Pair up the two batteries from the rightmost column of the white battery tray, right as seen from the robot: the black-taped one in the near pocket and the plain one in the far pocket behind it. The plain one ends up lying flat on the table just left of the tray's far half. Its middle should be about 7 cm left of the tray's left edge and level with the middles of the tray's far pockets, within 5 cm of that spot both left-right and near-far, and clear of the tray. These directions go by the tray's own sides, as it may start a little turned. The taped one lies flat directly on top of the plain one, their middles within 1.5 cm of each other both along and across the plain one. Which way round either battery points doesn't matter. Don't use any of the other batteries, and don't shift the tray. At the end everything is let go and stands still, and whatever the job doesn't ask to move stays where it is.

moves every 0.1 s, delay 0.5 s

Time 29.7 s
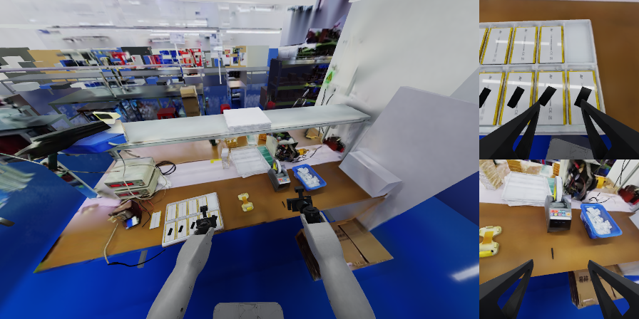C541 R581681363506560579599484504089e576652211 L443717346482578559596502527067e434650209 E500542

L506505507
L505504506
L504504505
R500498500 L503503504
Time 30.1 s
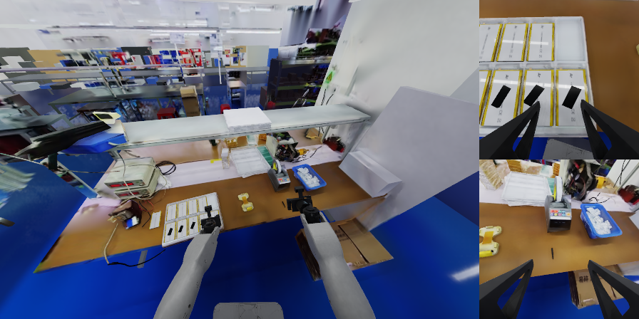C541 R581681363506560579599484504089e576652211 L448720348481578560596502528067e438651212 E500542

L503502503
L502500502
L502499501
R500498500
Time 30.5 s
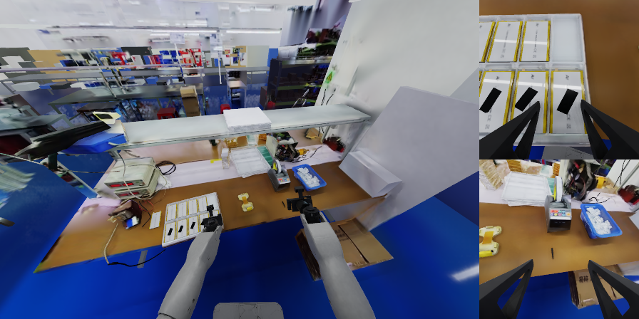C541 R581681363506560579599484504089e576652211 L450722350481578559596502528067e440651215 E500542

hold
hold
hold
R500498500
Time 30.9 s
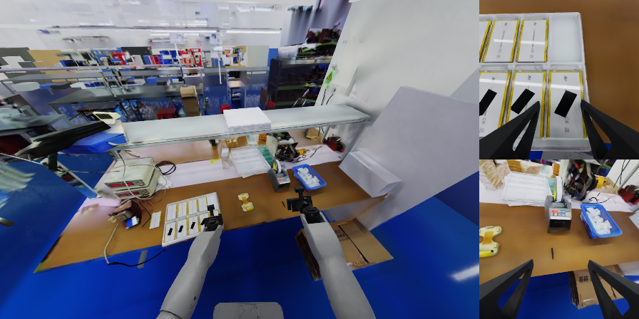C541 R581681363506560579599484504089e576652211 L451723351481578559596502528067e441651216 E500542

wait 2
R500498500
R500498500
R499498500
hold
R500498500 L501499502
L503500505
R500498500 L504500505
R500498500 L504498504
L502498502
hold
R500498500
